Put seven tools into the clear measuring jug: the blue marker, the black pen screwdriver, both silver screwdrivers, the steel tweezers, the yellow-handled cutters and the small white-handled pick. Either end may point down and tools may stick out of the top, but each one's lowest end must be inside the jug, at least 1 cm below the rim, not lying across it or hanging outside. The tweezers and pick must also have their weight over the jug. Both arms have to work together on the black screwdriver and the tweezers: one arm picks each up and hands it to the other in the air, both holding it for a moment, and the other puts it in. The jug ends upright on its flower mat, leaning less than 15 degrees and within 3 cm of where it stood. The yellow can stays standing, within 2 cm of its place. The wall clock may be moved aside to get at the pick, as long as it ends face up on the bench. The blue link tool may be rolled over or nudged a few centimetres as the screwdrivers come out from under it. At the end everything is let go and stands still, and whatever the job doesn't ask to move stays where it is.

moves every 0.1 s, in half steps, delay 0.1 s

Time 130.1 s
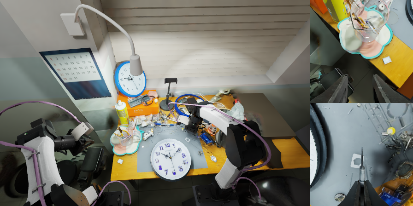C549 R544682345495600506549497587004 L423654316543580542572498431028

R395410495512506527500
R391420495512506527500
R387424498513506529500
R395436497512506527500
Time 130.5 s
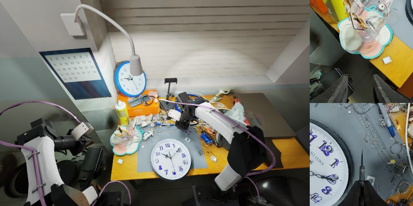C549 R527670344482597514549497587004 L423654316543580542572498431028

R404442502514506527500
R412450508514506525500
R411454512516506525500
R405454516518506527500
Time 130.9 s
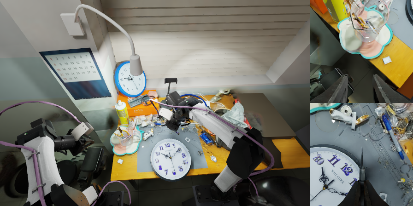C549 R513663342473595518549498587004 L423654316543580542572498431028

R401458519519506529500
R399466521519504529500
R398472525519504529500
R396478527519504529500
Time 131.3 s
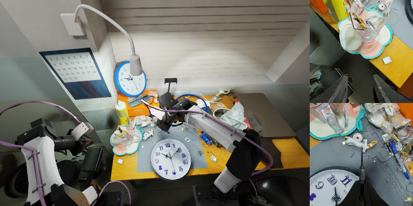C549 R499659340462589524549497587004 L423654316543580542572498431028

R394482527518506527500
R392482529520506528500
R392478531522506528500
R392476533522506528500
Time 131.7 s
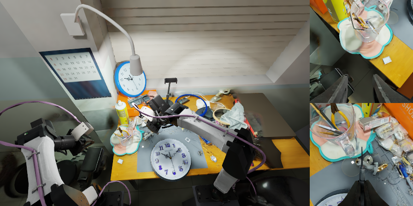C549 R483658339452583528548498588004 L423654316543580542572498431028

R391474535523508530500
R391472535525508530500
R390472533525508530500
R390470533525506530500
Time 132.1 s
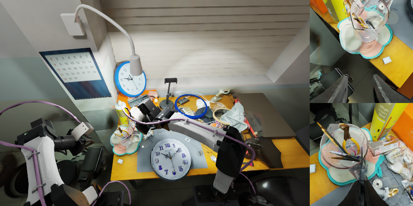C549 R470658339444577532548498588004 L423654316543580542572498431028

R393468535525506532500
R399482535523508530500
R406496532522508528500
R432526530518508523500
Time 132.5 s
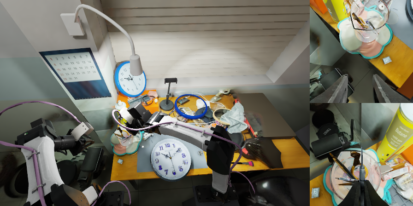C549 R456658340437568537548497588004 L423654316543580542572498431028

R456544530514508519500
R478548530511508515500
R486550527509508511500
R486542527509508509500
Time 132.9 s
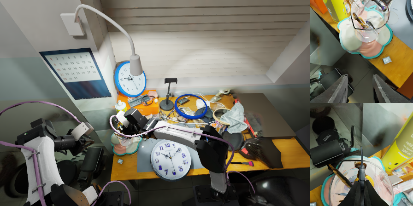C549 R452666340434564539548497587004 L423654316543580542572498431028

R488538525509506507500
R490532525509506507500
R492528523509506507500
R494526523509506507500
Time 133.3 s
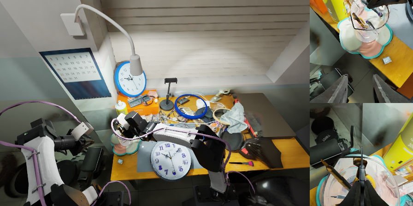C549 R451671341434564539549497587004 L423654316543580542572498431028

R494524523508506505500
R494526521506506505500
R494526521506506505500
R496524520506506505500
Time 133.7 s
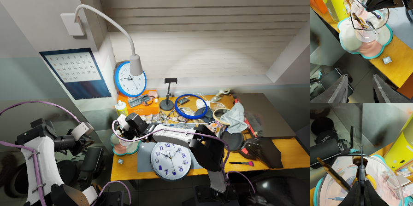C549 R451673341433563540549496587004 L423654316543580542572498431028

R498520520506506503500
R496514520506506503500
R496510520506506503500
R498510520506506503500
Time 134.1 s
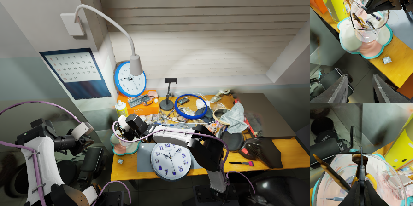C549 R451675341433563540549496587004 L423654316543580542572498431028

R498510520506506503500
R497508516506506503500
R499506510504504504500
R499500506
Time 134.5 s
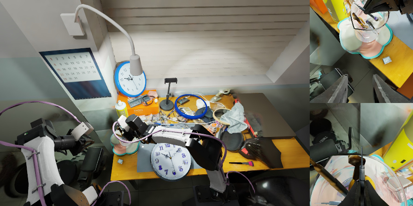C549 R451676343434561543550495586004 L423654316543580542572498431028

R498496504
R498496502
hold
hold
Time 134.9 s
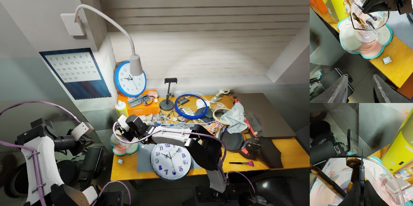C549 R450676343433560544551495586004 L423654316543580542572498431028

hold
R500500498498500498524
R500500498500500498524
R500500498500498498515
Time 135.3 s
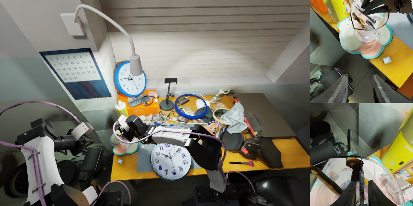C549 R450676343433560544551495586026 L423654316543580542572498431028

hold
hold
hold
R513458493
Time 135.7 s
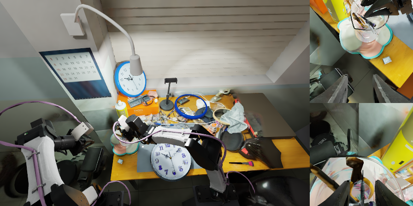C549 R451676343434561543551495586027 L423654316543580542572498431028

R527416486
R552404496499494490500
R569392510499488484500
R564410517501488486500
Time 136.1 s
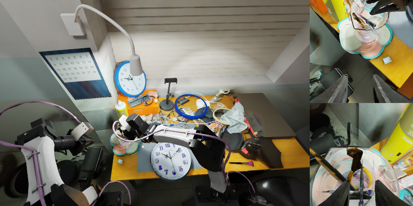C549 R456670343437566541550494586027 L423654316543580542572498431028

R574452520496484476500
R581492509491478467500
R564500501491478471500
R564500503491476469500
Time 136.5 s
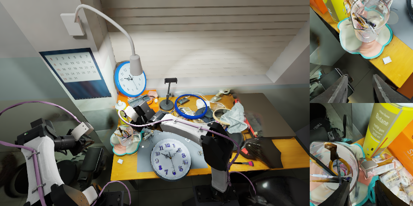C549 R468664350445575537544489589027 L423654316543580542572498431028

R573506508489476465500
R559506505489478471500
R569522510487478467500
R575538506485476461500
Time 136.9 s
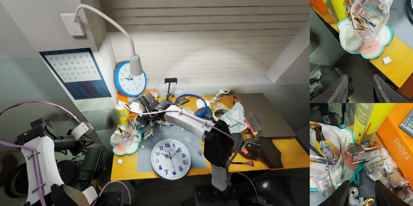C549 R478664355454583532536485592027 L423654316543580542572498431028

R564536503485478467500
R569536504485476467500
R575536506485476465500
R563532505487478469500
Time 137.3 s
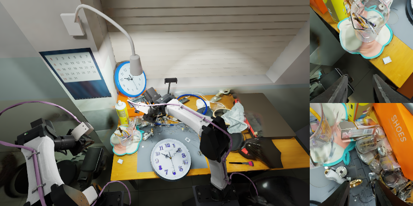C549 R487668360465591524527485595027 L423654316543580542572498431028

R569540504485478467500
R575546504485478465500
R571544506487480467500
R575550510487480465500
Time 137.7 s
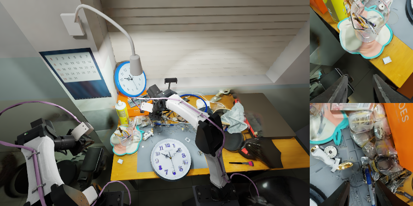C549 R495673363475595518518486597027 L423654316543580542572498431028

R579550511489480463500
R573548512489480465500
R565560506489482469500
R554566499488484475500
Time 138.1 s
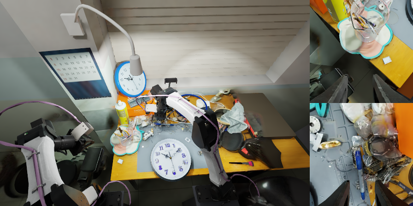C549 R505681368488598514509487599027 L423654316543580542572498431028

R544566496490486479500
R535558491490488483500
R525554490489492487500
R517548488489494489500
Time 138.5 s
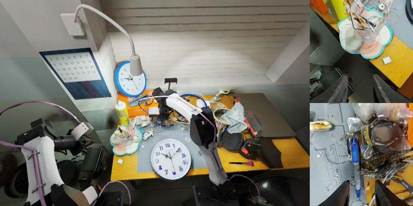C549 R509690369496599511503489599027 L423654316543580542572498431028

R513544489489496491500
R511538487489496491500
R511532487489498493500
R509526487490498495500
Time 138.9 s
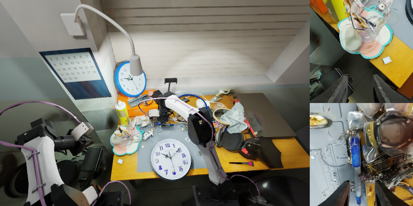C549 R510695369498600508503492600027 L423654316543580542572498431028

R509522489492498495500
R507520491492498495500
R507518491492498497500
R507514491494498497500
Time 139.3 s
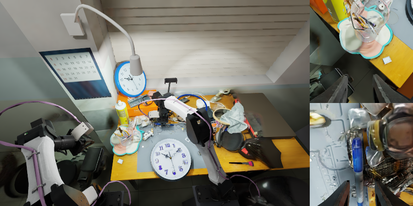C549 R510697369499600507503493600027 L423654316543580542572498431028

R509508487494498497500
R509506489494498497500
R509506487494498497500
R509506487494498497500
R509506487494498497500
R509506487494498497500
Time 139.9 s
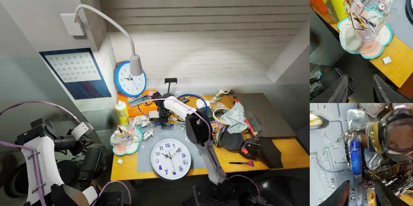C549 R510698369499600507502493600027 L423654316543580542572498431028

R509506487494498497500
R509506489494500497500
R505504492
R503504494
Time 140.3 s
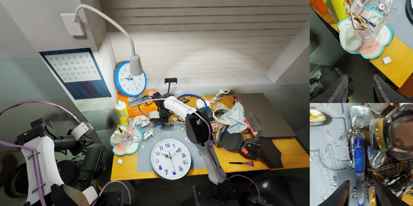C549 R511698368501600504502496600027 L423654316543580542572498431028

hold
hold
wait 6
R504500502500500502495
R508502503498500502495
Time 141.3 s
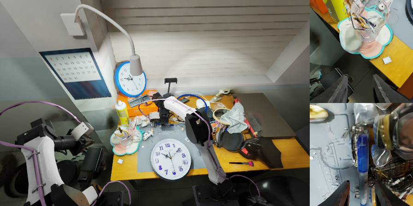C549 R511699368501600504502496600025 L423654316543580542572498431028

R508508503498500500494
R506514501
R502520498496498498500
R498524496
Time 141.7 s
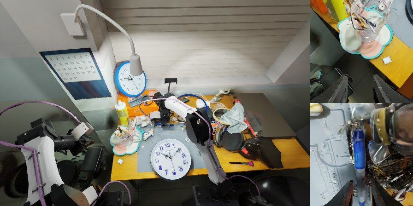C549 R512699368501600503503497600020 L423654316543580542572498431028

R498528498494498499500
R498522500
R496512502
R496502502
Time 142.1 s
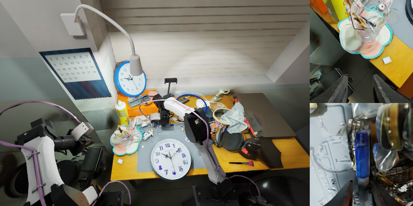C549 R513703367503600500503500600020 L423654316543580542572498431028

R494498503
R494498503
R494498503
R494498503
R494498503
R496498502
R496498504
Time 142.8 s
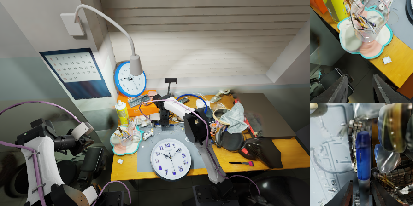C549 R512703367503600500502500600020 L423654316543580542572498431028

R496498504
R498498504
hold
hold
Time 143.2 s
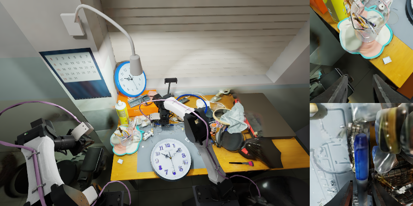C549 R512703368502600501502499600020 L423654316543580542572498431028

hold
R500502500500500500495
R500502500500500500495
R502502500500500500492
R502502498500500498493
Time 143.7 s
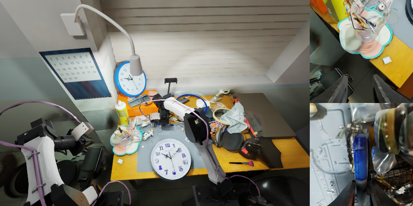C549 R512703368502600501502499600013 L423654316543580542572498431028

R502502498500500498495
R502502498500500498495
R502502498500500498495
R502502498500500498495
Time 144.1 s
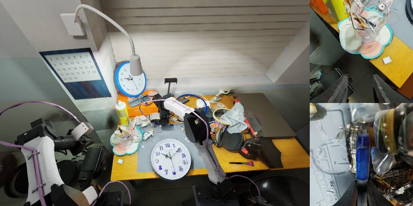C549 R512703368502600501502499600009 L423654316543580542572498431028

R502502498500500498506
R502502498
R504502498
R504502498
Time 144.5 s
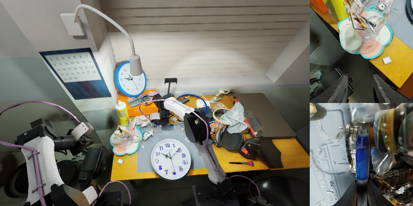C549 R512703368502600501502499600009 L423654316543580542572498431028

R504502498
R504502498
R504502498
R504502498
R502502498
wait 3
R502502498
R502490500
R500478500
R498458500
R496436500
R494412504
R496400504
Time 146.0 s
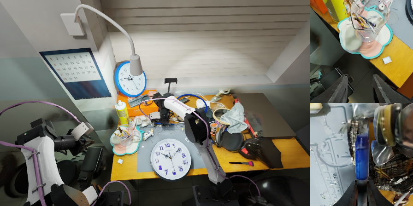C549 R512697369503600501502499600009 L423654316543580542572498431028

R498426500
R501460492
R505488490494500499500
R501494494
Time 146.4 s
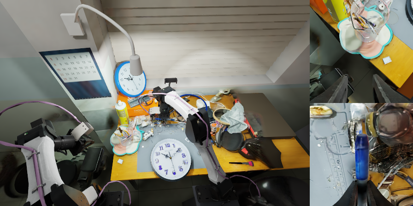C549 R512689369503600501502498600009 L423654316543580542572498431028

R498492500
R496492502
R494490504
R494490504
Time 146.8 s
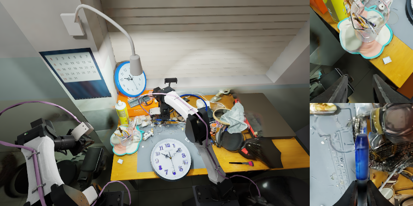C549 R512688368503600501502499600009 L423654316543580542572498431028

R494492503
R496498500
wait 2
R471464488505508516500
R444428479510514527500
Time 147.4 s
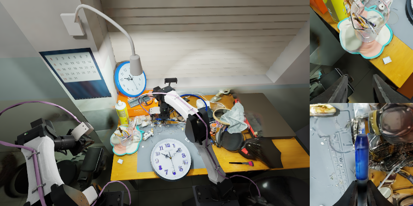C549 R512688368502600500502499600009 L423654316543580542572498431028

R421396471515520537500
R403362466522522546500
R424382476519518538500
R428396476517520539500
